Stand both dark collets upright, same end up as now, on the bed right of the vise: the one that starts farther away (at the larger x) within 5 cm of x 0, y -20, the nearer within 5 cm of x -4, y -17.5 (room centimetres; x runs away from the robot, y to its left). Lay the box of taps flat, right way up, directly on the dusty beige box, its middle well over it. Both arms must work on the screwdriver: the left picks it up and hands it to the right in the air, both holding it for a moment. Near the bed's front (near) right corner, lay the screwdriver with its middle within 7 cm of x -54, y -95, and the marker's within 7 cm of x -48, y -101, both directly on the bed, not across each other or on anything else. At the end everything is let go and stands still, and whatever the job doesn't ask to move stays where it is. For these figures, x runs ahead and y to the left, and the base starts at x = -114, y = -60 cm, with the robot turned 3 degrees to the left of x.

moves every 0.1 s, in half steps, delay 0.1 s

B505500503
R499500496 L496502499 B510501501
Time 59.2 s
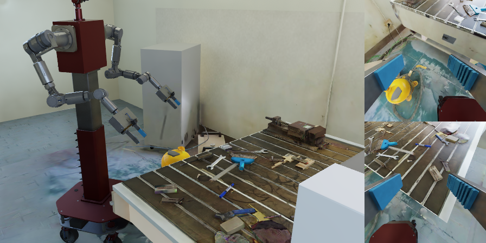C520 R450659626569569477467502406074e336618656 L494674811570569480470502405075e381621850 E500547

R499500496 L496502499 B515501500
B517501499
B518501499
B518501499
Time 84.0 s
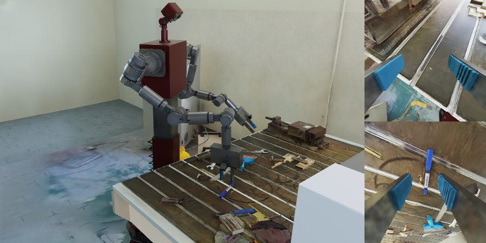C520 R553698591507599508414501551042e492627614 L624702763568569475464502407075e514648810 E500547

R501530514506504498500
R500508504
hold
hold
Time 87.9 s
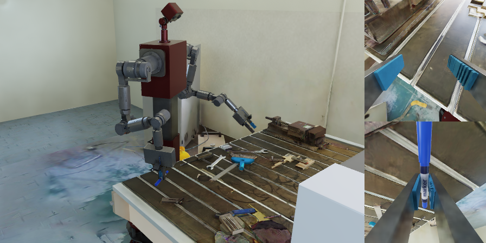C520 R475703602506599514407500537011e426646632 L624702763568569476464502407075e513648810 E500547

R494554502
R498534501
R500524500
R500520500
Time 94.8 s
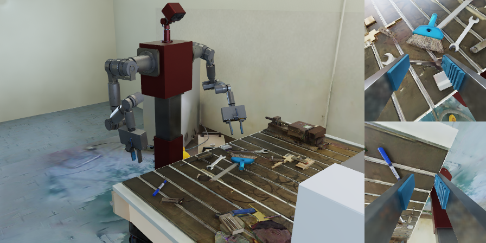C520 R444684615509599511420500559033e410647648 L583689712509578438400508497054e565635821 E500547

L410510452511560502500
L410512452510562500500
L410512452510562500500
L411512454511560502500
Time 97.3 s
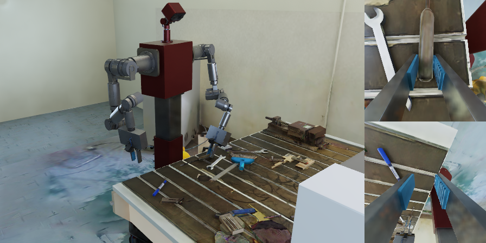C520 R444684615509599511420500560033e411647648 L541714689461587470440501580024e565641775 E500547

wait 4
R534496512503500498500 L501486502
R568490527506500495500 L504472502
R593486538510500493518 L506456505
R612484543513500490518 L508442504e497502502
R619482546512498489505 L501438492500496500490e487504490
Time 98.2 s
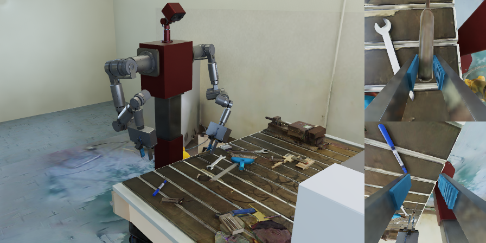C520 R459682622513598517421500561047e422648648 L542707689460587470441500580024e566641775 E500547

R616482545510498490500e568496494 L492436479500490500490
R614482545513500490500e558494491 L477454460500486500490
R612482543513500490500 L466476445500484500490
R612482546510498490500 L462486439500482500490
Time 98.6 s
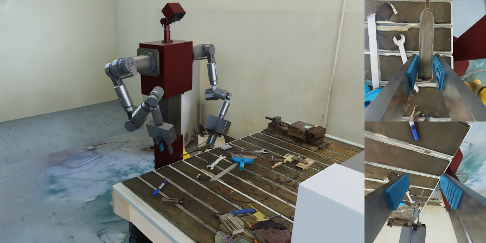C520 R484678631519595526420500561050e437647647 L539696683463587467434500575024e562641771 E500547

R613484548510498490500 L460492437500480500490e444504452
R597492550510500493500e531492492 L462494439500482500490e446500455
R581500552506500495500e513496488 L465494444500484500490
R560512550 L472494453500488500490
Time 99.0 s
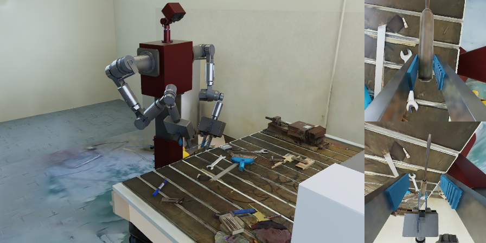C520 R507676642525591533420500560050e448645648 L531694670468587463424500565024e552641761 E500547

R544518549 L478494464500490500490
R522512529 L488498481500494500490
R506504508e492502489 L496500495
Re491504484
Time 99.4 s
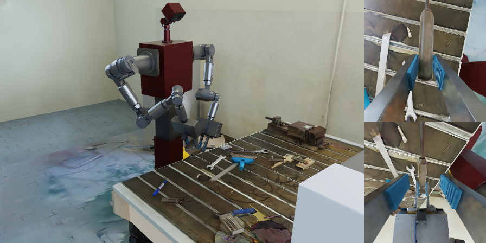C520 R514678650525591534420500560050e449644650 L527693664470587461420500560024e548640756 E500547

hold
hold
hold
R508520504502502499500
R514540509502504499500
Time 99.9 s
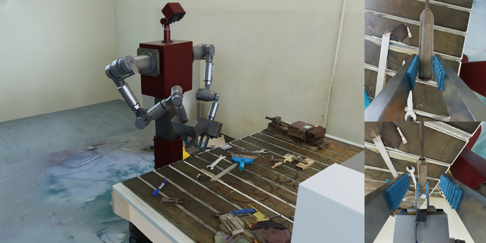C520 R515679650526590534420500560050e448644649 L527693664470587461420500560024e548640756 E500547

R514544512500504500500
R516542511500504500500e474506475
R513536510e475506464
R505530506
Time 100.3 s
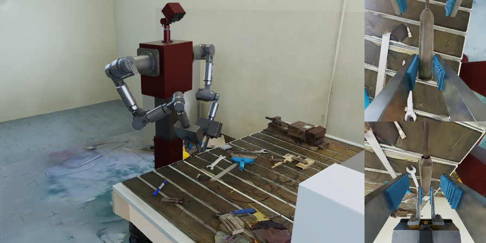C520 R518687652528590533422501563050e444645648 L527693664470587461420500560024e548640756 E500547

R505524506
R504522509
R504512505500500500464e492502483
R501504502500500500464e494502479
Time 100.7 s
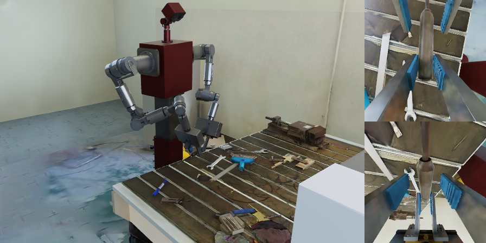C520 R519692654527590534422500563040e442646646 L527693664470587461420500560024e548640756 E500547

R499502498500500500485
R500500500500500500492
R500500500500500500492
R499502498500500500492
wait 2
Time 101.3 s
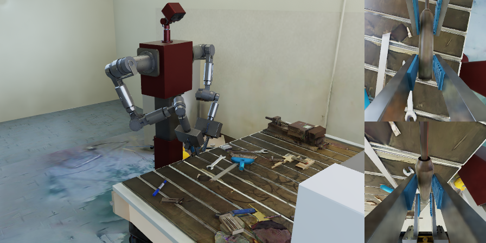C520 R519692654527590534422500563023e441646644 L527693664470587461420500561024e548640756 E500547

hold
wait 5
L500500500500500500529
L500500500500500500529
L500500500499500498513
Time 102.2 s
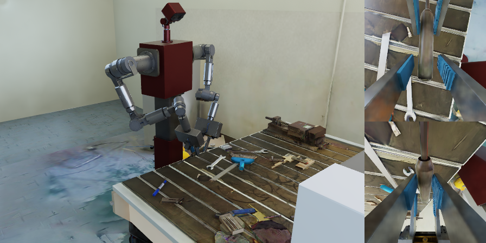C520 R519692654527590534422500563023e441646644 L527693664470587461420499560046e548640756 E500547

hold
hold
hold
L510474513
L519446526
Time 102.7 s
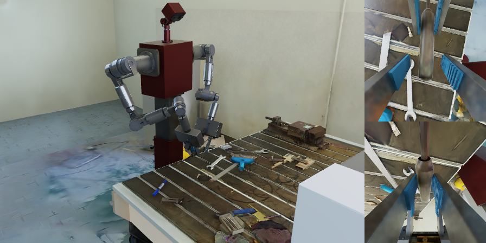C520 R519693654527590534422500563023e441646644 L528692664471587460420500560052e548641757 E500547

R472502486 L543442550501490502500
R441506472501496502490e448508471 L566442571503482500500
R412512459500494503490e426508465 L582472583504472499480
R397512449498492501490 L589496588503464500480
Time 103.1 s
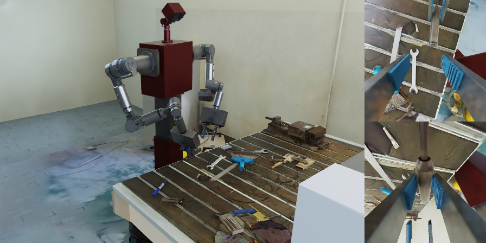C520 R511693650526590534421500561023e434647641 L538680676474587458414499552046e552642764 E500547

R394514449500494500490 L590500590502462499492
R393512447500494500490 L591502592504460499500
R393512447500494503490 L590502590504460499500
R393512447501494502490 L590502590504462499500
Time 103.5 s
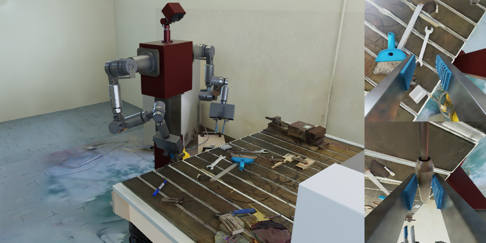C520 R489695639524590535418500557023e415646636 L558679695487588454403499525034e553646781 E500547

R409528455500494500490 L593506591507462502500e497468580
R453520478e462452513 L552498553503478500500e490462557
R457522482501498502490e472450513 L551494554502478499500
R470546487 L576496578503466500500
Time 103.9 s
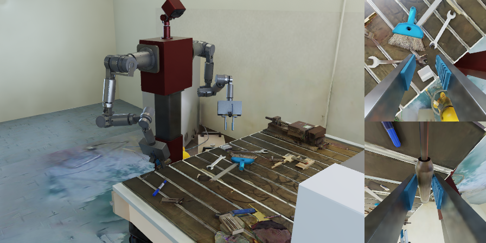C520 R473701631523590536415500553023e402637636 L573680710497589455400498502033e552641795 E500547

R484562492 L591496592504460499500
R498542501 L588496591504460499500
R500526500 L591498592504460499500
R498520501 L590498590503462500500
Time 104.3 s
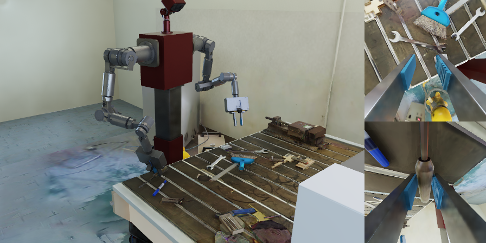C520 R469711629522590537415499553023e401631638 L592679728509591459403498474033e548633807 E500547

R501518502 L591498592503462500500
R501508502 L591498592504462499500
R502500499 L591498592504462499500
R500500500 L584498582503464500500
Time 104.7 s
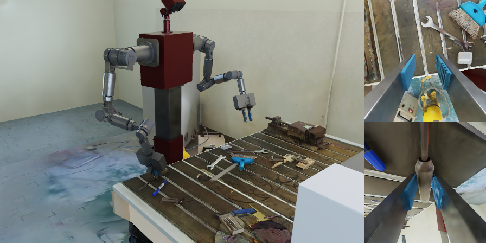C520 R470713630522590537415499553023e402631638 L611680748520592466415499448033e549631813 E500547

L576496575503466500500
R500500500500500500524 L543496540502482499500
R502500499500500500524 L510498510
R502498499500500500509
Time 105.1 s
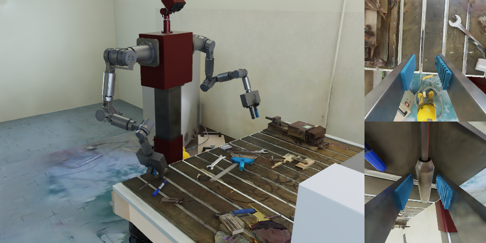C520 R470714629522590536416499553042e402631638 L624679760526592472426500433033e552629814 E500547

hold
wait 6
R498476497 L529504508499498498500
R495450494 L556508515
R491424492 L578510521496496495500
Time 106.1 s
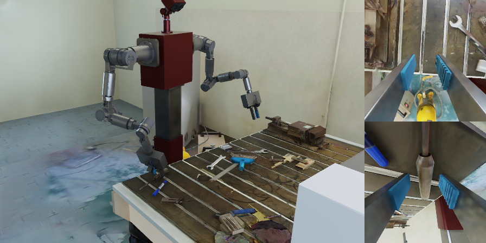C520 R470710629523590537415499553046e401630637 L627680761526592471426500433033e554628814 E500547

R484406492 L592510523494496495500
R473402498 L599510526494496495500
R458406504 L605510526495494494500
R459428506 L602512526495494494500
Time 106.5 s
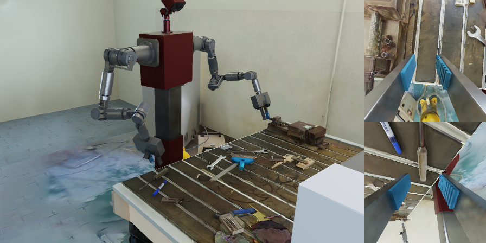C520 R466691628523590537415500553046e396628635 L647683767531590469428500430033e564624814 E500547

R465446506 L601512524494496495500
R481472504 L584508522495496496500
R494494502 L572504519496496495500
L540498507
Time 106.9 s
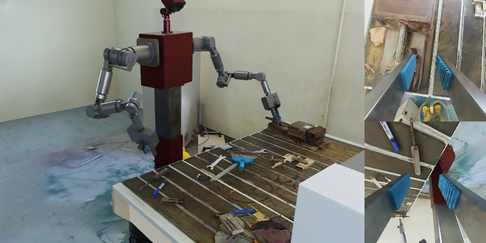C520 R460681629523590536415500553046e391626635 L666686772535588467431500428033e576618812 E500547

L510496500
hold
hold
hold
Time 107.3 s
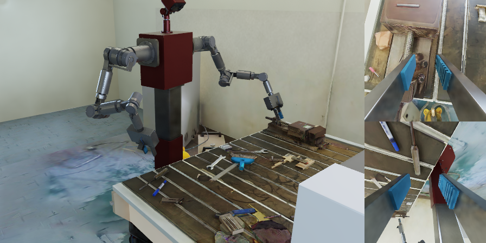C520 R460681630523590537415500553046e391626635 L669686772536587466431501428033e579617811 E500547

hold
L496508508
L494516515498498501500
L498520507
L502522499
L504522495
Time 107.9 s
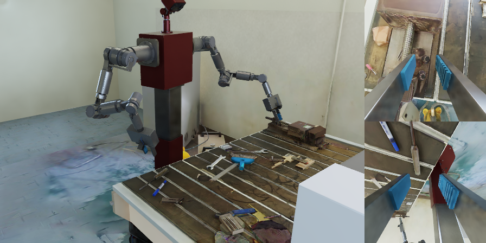C520 R460681630523590537415500553046e391626635 L668690774536587466432500427033e578617811 E500547

L505524494
L504524495
L504522495
L503512498500500500477
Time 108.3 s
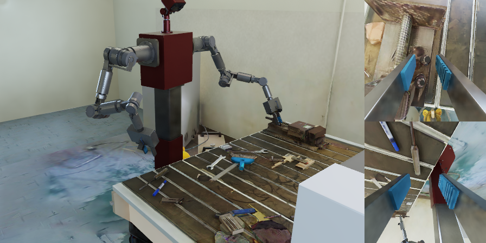C520 R460681630523590537415500553046e391626635 L669695774536587466432500427033e579617809 E500547

L502502499500500500477
L502498499500502500491
L500498500500502500493
L499500498500500500493
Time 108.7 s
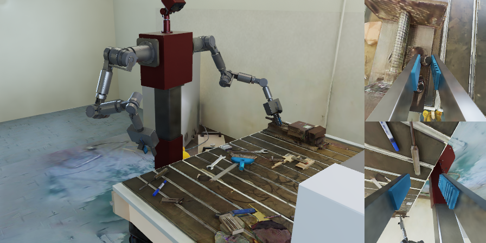C520 R460681630523590537415500553046e391626635 L669696773536587466431500428017e580617808 E500547

L500500500500500500493
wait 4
L495470504
L492440506
L476456471
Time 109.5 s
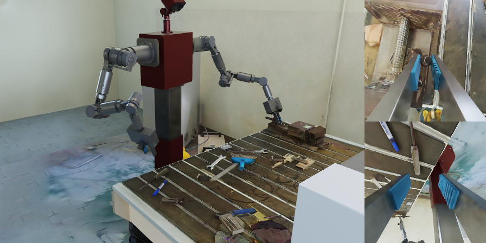C520 R460681630523590537415500553046e391626635 L669692772536587465431499428017e578618809 E500547

L458478434
L453512410
L453536403
L463554420
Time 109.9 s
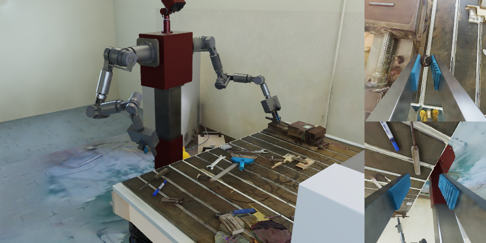C520 R460681630523590537415500553046e391626635 L661690759536587466431500427017e573622806 E500547

L474568445
L486574471
L494572489
L499552498
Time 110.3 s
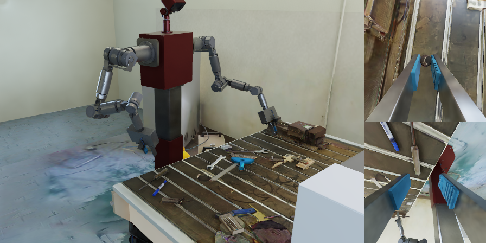C520 R460681630523590537415500553046e391626635 L656705749535587466431500428017e570626798 E500547

L502532499
L502524499
L500518500
L500508500500498497516
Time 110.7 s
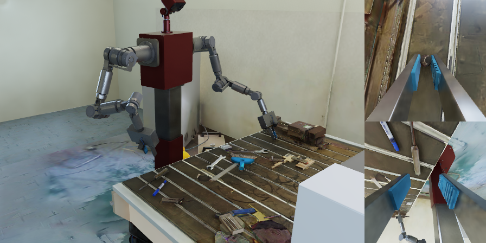C520 R460681630523590537415500553046e391626635 L656712749536587466431500428017e571626796 E500547

L500502500502498499516
L500500500500500500506
hold
hold
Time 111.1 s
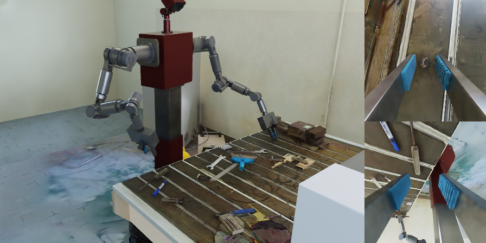C520 R460681630523590537415500553046e391626635 L656713748537587466431501427033e570626795 E500547

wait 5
L497468502
L492438506
L491414522500488500500
L490398530501476502500
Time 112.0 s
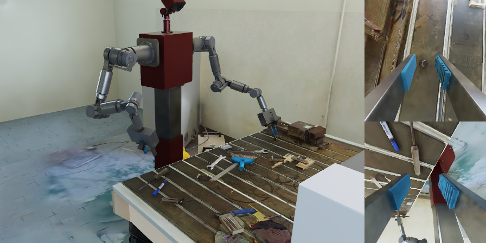C520 R460681630523590537415500553046e391626635 L655703749537586466432500426033e568627797 E500547

L498426537501458502500
L506454538500444500500
L508470537500440500500
L510480537502440499500
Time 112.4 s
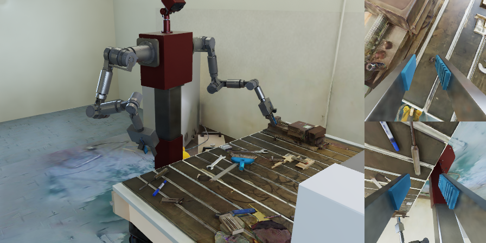C520 R460681630523590537415500553046e391626635 L656689757546587481462500408033e561630794 E500547

L513488538503440500500
L511492534500440500500
L512494533500440500500
L512496533500438500500
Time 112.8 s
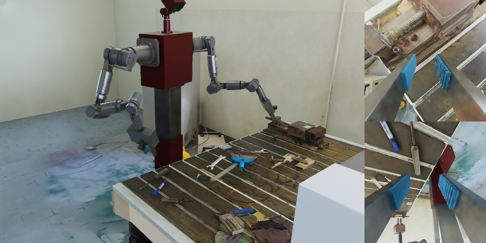C520 R460681630523590537415500553046e391626635 L658687765550587504507500400033e559630780 E500547

L514494532500440500500
L511496532500440500500
L513494530502440499500
L514494532502442499500
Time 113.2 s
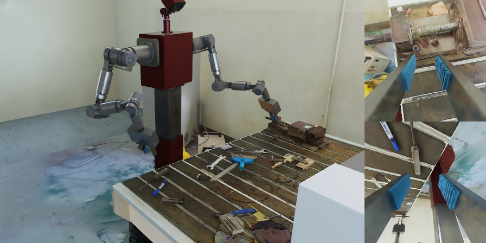C520 R460681630523590537415500553046e391626635 L660686773543587526552500415033e566624769 E500547

L512494529500450500500
L512492526500456500500
L507496512500476500500
L502496503
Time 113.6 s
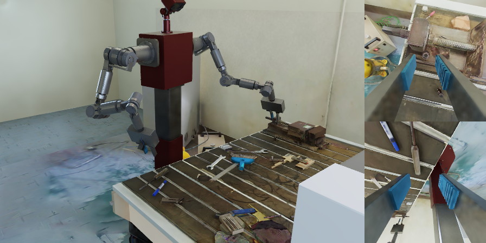C520 R460681630523590537415500553046e391626635 L662686778531587539578500438033e576616765 E500547

hold
hold
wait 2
L502510503
L503522508
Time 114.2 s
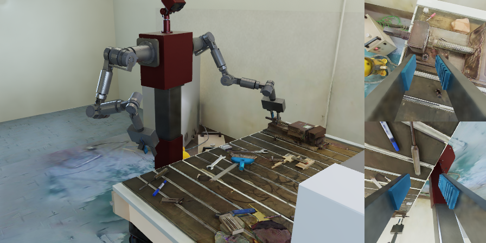C520 R460681630523590537415500553046e391626635 L662686778531587539579500439033e577615765 E500547

L502524506
L502522506
L504520505
L504520505
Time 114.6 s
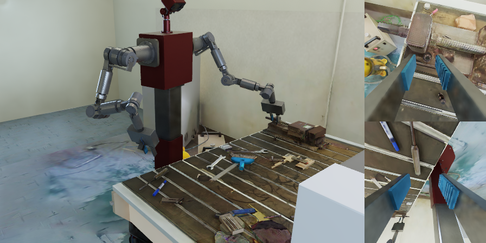C520 R460681630523590537415500553046e391626635 L663691780530587540579500439033e578615766 E500547

L504522505
L504522505
L504512502500502500477
L502502499500502500477
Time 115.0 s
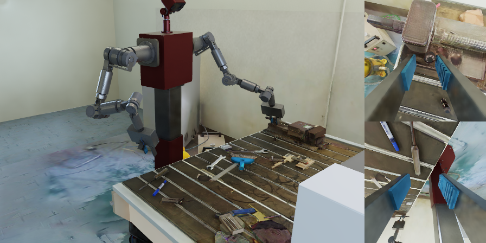C520 R460681630523590537415500553046e391626635 L663696781530587540579501439025e580615767 E500547

L500500500500500500492
L500498500500500500494
L500498500500500500494
L500500500500500500494
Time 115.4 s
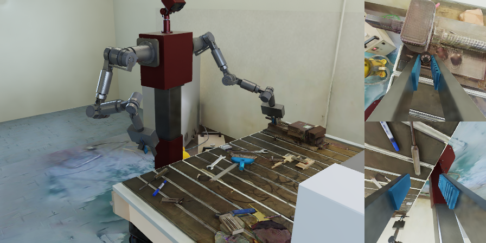C520 R460681630523590537415500553046e391626635 L663696781530587540579501439017e579615767 E500547

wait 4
L496470495
L492444493
L466458468500516500490
L444476442500534500490
L436512431500542500490
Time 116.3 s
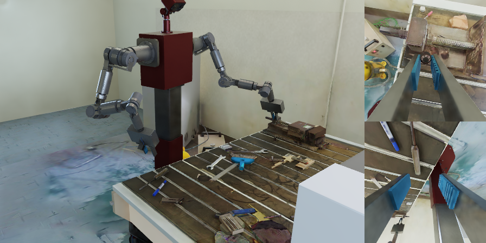C520 R460681630523590537415500553046e391626635 L660687776535586536573499431017e572619766 E500547

L429546428500546500490
L442566446500536500490
L462576469500522500504
L482572486500510500490
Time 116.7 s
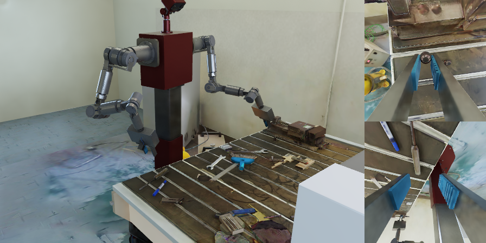C520 R460681630523590537415500553046e391626635 L647697762543587525550500414017e555629767 E500547

L495568496500504500493e514504525
L501548502502500499494e520502523
L501528502500500500494
L502520499
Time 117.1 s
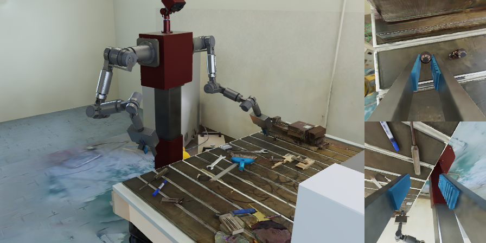C520 R460681630523590537415500553046e391626635 L645710762544587524548500412017e556630771 E500547

L501518502
L501508502502500499520
L500500500502500499520
L500498500500500500507
